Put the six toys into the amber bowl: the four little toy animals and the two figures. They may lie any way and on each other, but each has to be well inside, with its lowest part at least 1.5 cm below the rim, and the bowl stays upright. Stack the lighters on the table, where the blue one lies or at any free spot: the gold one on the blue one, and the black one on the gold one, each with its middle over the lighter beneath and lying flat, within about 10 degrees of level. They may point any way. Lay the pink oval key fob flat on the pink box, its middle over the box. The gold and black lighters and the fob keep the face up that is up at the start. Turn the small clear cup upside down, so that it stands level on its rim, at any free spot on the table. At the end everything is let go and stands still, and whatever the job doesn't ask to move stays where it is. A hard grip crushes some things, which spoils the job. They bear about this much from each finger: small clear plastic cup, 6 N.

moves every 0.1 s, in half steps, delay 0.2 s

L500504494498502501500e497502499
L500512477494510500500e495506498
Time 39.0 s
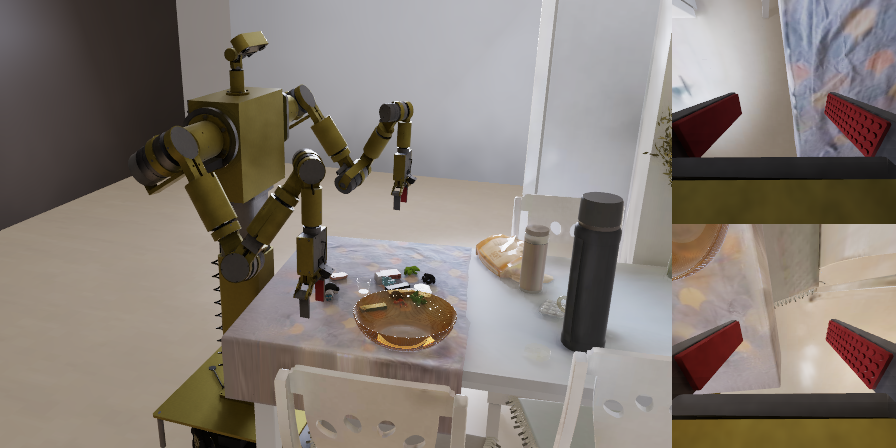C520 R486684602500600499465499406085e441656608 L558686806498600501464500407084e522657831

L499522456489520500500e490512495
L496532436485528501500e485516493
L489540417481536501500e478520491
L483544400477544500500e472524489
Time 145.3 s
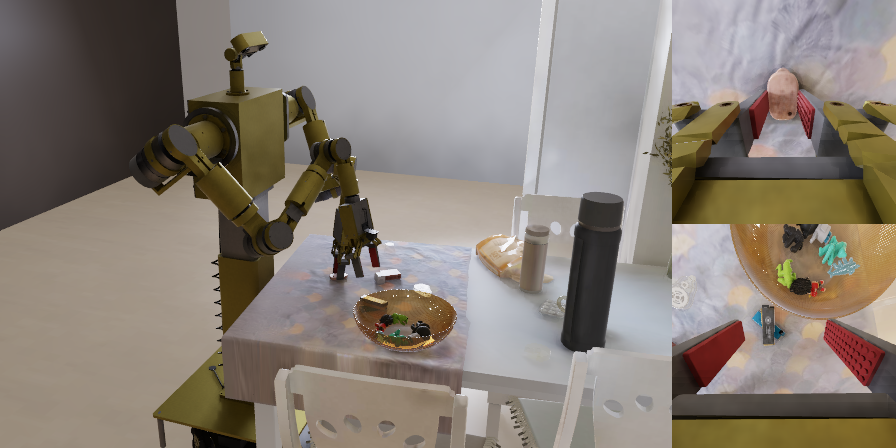C520 R523686661523596481446496416082e462647635 L502713723488599497528501404031e508656792

L529438498500522500500
L544438497497522499500
L551444499497520499500
L532470499500510500500
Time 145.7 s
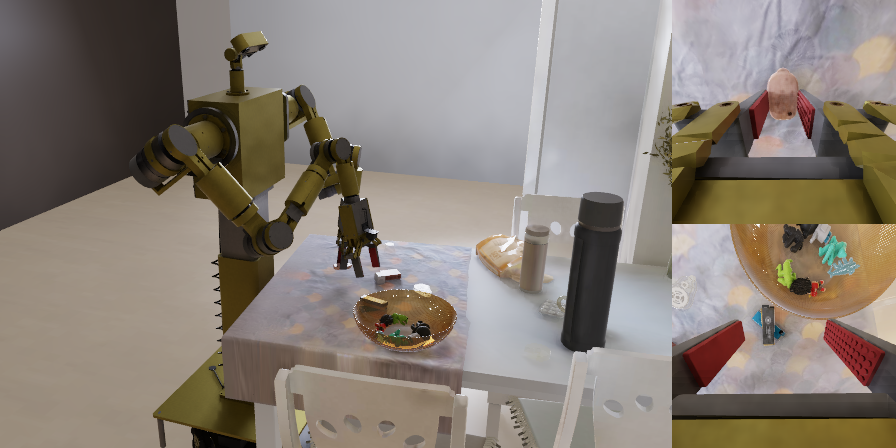C520 R523686661523596481446496416082e462647635 L507701722488599498515500401031e512651790

L508492499e515484501
Le510492505
hold
hold
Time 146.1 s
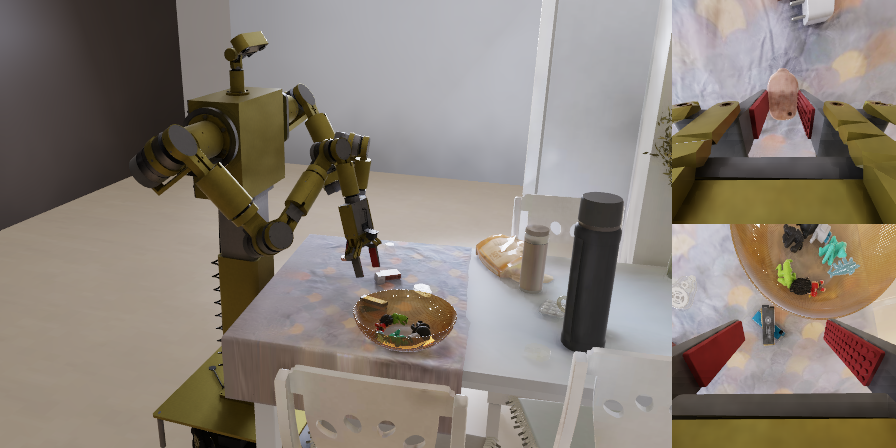C520 R523686661523596481446496416082e462647635 L511697722488599499510500401031e516646789

hold
L506502500500502500500e504496501
L525508497502508499500e511488500
L549514495502514499500e519478499
L569516496502520499500e524470502
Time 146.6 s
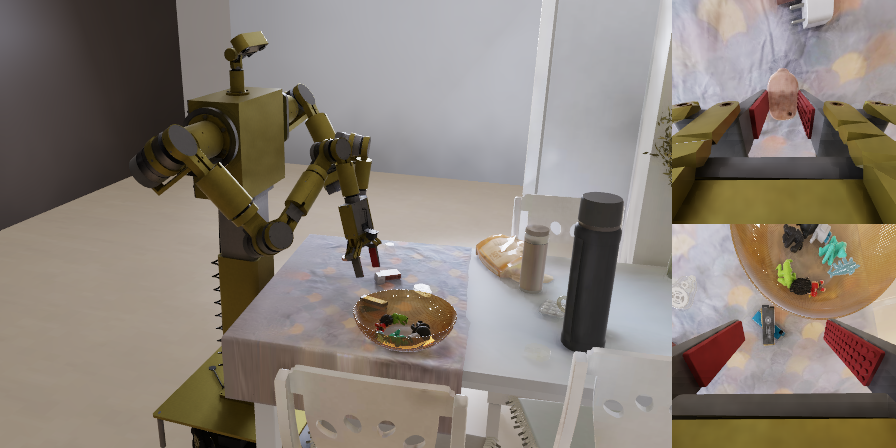C520 R523686661523596481446496416082e462647635 L513698722488599500507501400031e518644789

L582516502502522499500e529462502
L589514504500522500500e529460504
L590514508500520500500e529458504
L580510509500516500500e525462504
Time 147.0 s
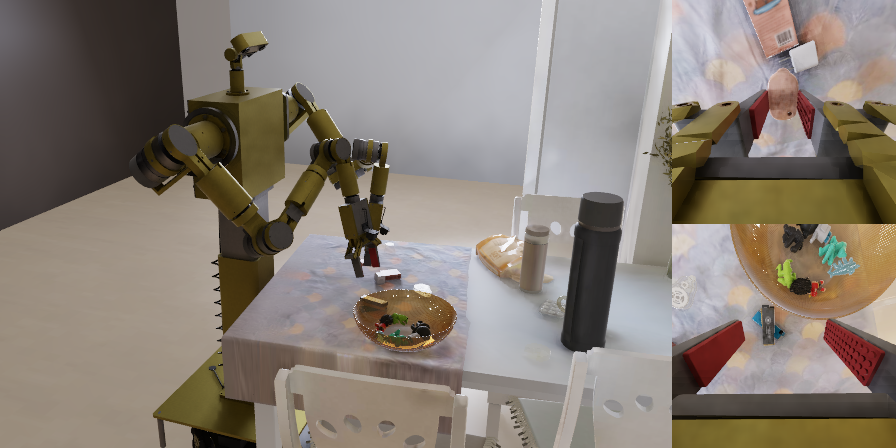C520 R523686661523596481446496416082e462647635 L530702722488599502489501401031e523637789

L563506509497512499500e518472504
L539502507497508499500e510484505
L515500505e504492499
hold
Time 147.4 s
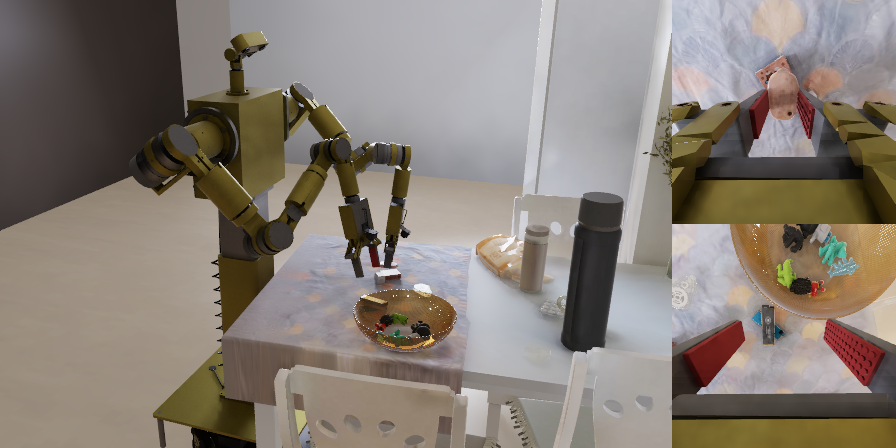C520 R523686661523596481446496416082e462647635 L543704723488599502479500402031e527631790

hold
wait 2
L499510498
L499520498
L500518500
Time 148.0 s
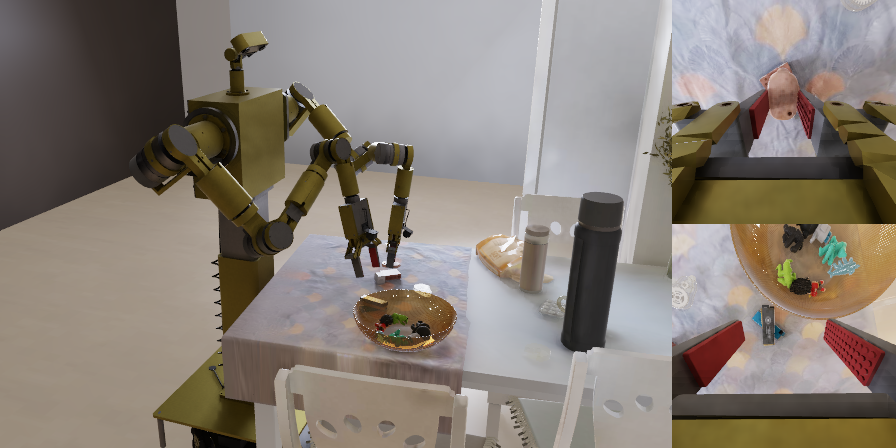C520 R523686661523596481446496416082e462647635 L544704723488599502479499402031e527631790

L500516500
L500512500
L498510501
L500506500500500500514
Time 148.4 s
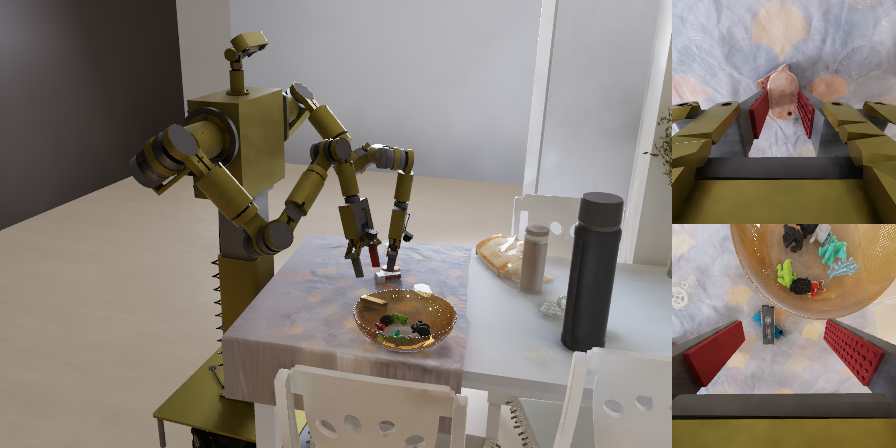C520 R523686661523596481446496416082e462647635 L544708723488599502479499402031e527632791

L500502500500500500514
L500500500500500500511
hold
hold
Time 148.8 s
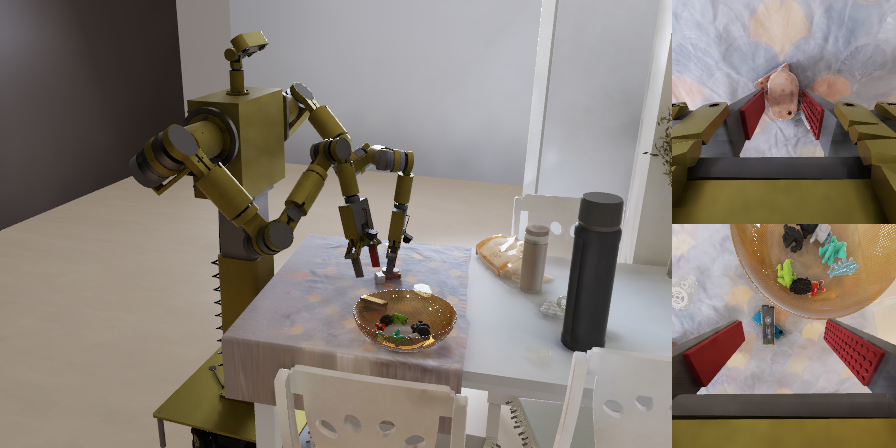C520 R523686661523596481446496416082e462647635 L544708723488599502479499402043e526632791

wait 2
L500490500
L503482501
L502466499500500500540
L502452499500500500540e514468497
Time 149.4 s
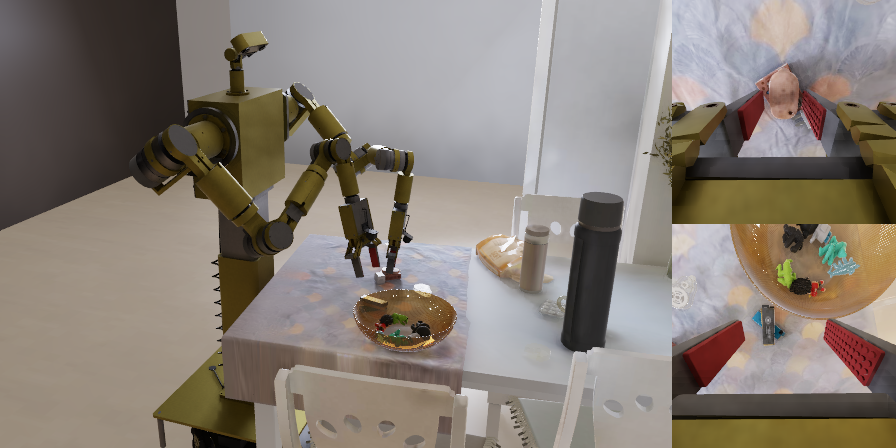C520 R523686661523596481446496416082e462647635 L544707723488599502479500402043e527631790

L503438497500500500529e516460496
L504428501502500499511
L501436497
L501446497
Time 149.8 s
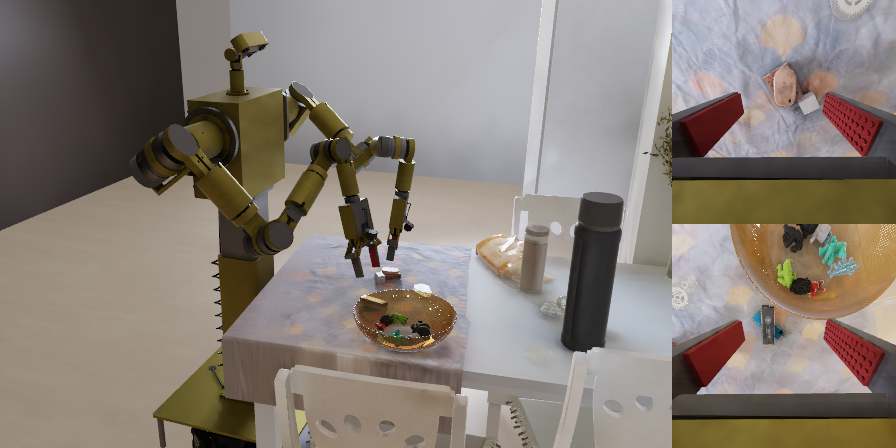C520 R523686661523596481446496416082e462647635 L544695724488599503479501402082e529625790

L499472498
L501494497
hold
hold
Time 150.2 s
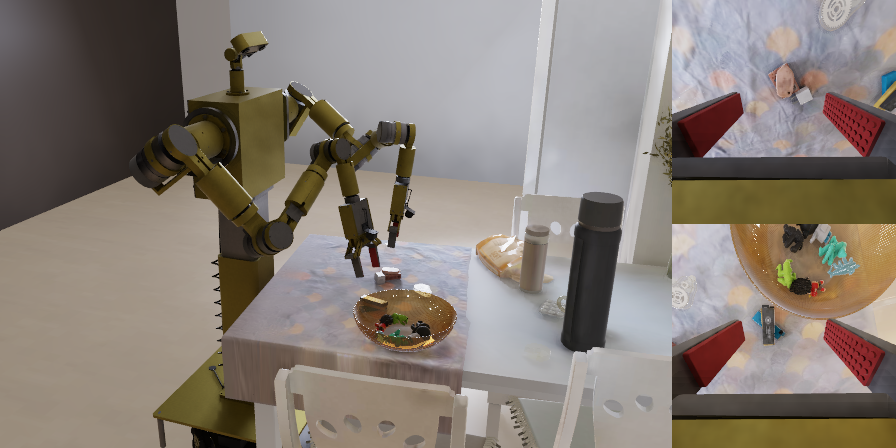C520 R523686661523596481446496416082e462647635 L544688724489599503479501402082e530621789

hold
hold
hold
hold
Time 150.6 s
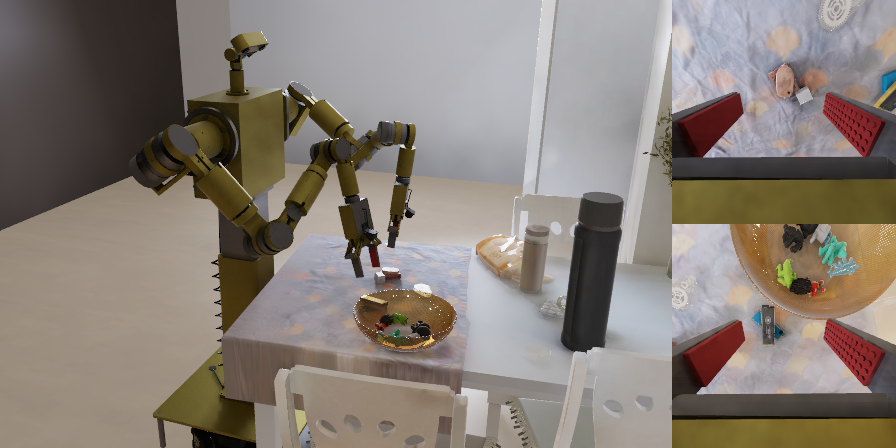C520 R523686661523596481446496416082e462647635 L544688724489599503479501402082e530621789

hold
hold
hold
hold
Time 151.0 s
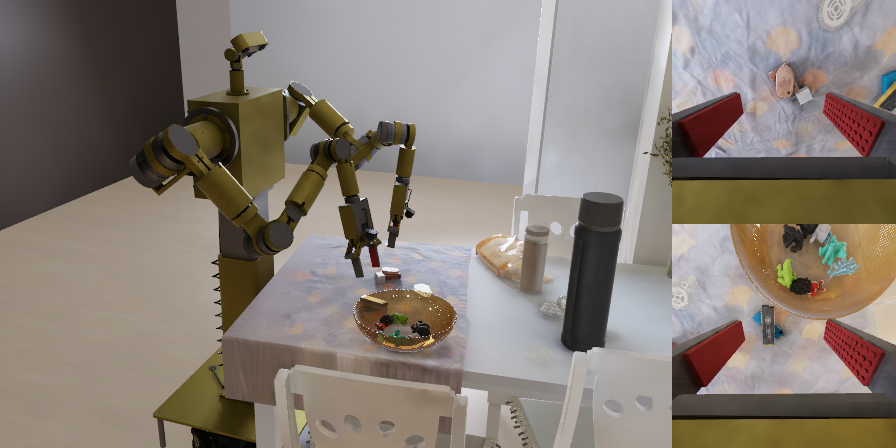C520 R523686661523596481446496416082e462647635 L544688724489599503479501402082e530621789

hold
hold
hold
hold
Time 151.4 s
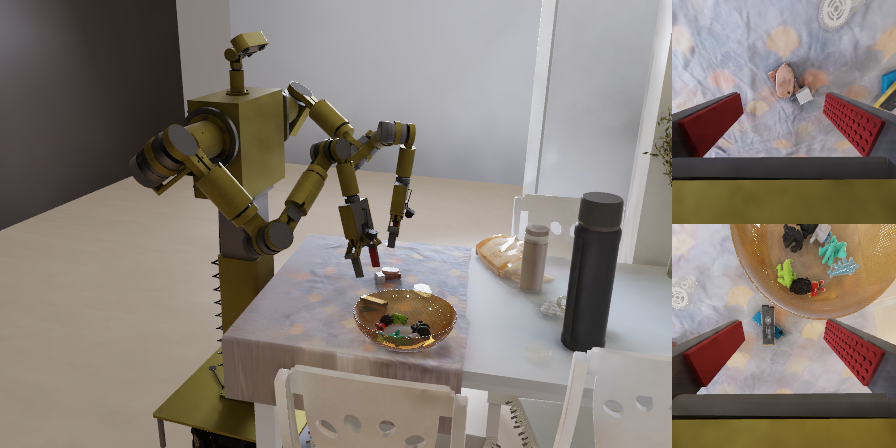C520 R523686661523596481446496416082e462647635 L544688724489599503479501402082e530621789

done
